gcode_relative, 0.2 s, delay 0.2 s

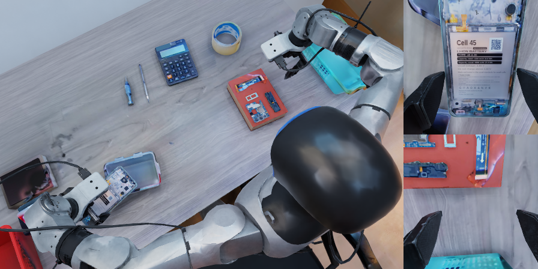R 291 -249 97, 3 21 -98, 99 -14 0, 82. L 228 365 73, 3 -26 -97, -98 -21 2, 74. Camera 47 167 791, 26 -16 -95, -54 -84 0

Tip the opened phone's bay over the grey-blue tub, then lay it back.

T1 G91 G1 X0.0 Y0.0 Z0.0 A0.0 B0.1 C-0.1 S82.2
T2 G91 G1 X9.1 Y0.8 Z8.6 A4.4 B1.0 C-4.5 S55.8
